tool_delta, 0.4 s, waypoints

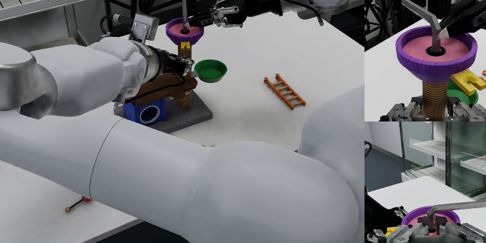R 13 575 959, -95 30 -3, -1 6 100, 8. L 7 670 961, 42 50 76, 88 0 -48, 30. Camera 807, 0 66 75, 100 0 0

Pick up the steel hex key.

R495500502501499501492 L500500500500500500470
